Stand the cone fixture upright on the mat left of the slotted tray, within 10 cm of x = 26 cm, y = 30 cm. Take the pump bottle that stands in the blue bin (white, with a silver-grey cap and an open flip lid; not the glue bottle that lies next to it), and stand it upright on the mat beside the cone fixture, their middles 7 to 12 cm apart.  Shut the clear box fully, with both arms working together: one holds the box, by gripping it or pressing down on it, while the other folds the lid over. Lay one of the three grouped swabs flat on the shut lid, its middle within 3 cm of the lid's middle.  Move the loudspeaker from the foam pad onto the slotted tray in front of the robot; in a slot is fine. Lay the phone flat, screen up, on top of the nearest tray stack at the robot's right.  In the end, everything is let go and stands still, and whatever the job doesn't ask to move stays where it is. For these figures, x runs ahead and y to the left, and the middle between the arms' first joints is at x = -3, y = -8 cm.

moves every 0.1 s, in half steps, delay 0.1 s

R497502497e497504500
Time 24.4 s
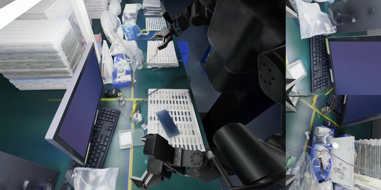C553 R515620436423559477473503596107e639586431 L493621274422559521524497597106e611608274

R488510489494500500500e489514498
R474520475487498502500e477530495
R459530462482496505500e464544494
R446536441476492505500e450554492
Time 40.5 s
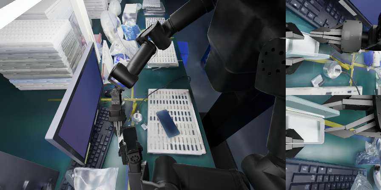C553 R470667311502574433401494490002e522588404 L483658301476569569596508526036e581605258

hold
R500500500500500500515
R500500500500500500515
R500498500500500500512
hold
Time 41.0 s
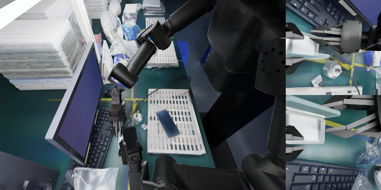C553 R470668311502575433401494490013e522588404 L483658301476569569596508526036e581605258

hold
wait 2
R498480514
R494462533
R493450543
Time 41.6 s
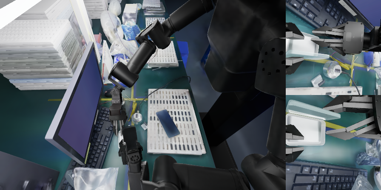C553 R471666313503575434401495490015e522588408 L483658301476569569596508526036e581605258

R500444538
R518444533504500498500
R532444530511502497500
R545442522513502495500
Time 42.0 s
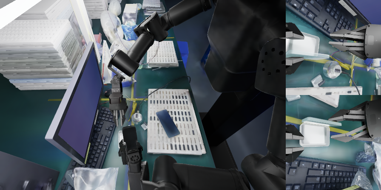C553 R473656322503577436400497491015e520585421 L483658301476569569596508526036e581605258

R549442521513502495500
R527464512
R506482500
hold
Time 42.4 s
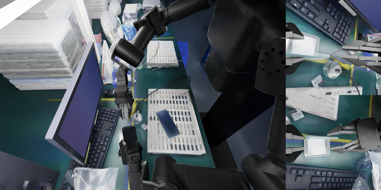C553 R480648325504581442400500492015e519581427 L483658301476569569596508526036e581605258

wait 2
L490500499498492493500
L483500498495486487500
L482494499494486489500
L484494499494486489500
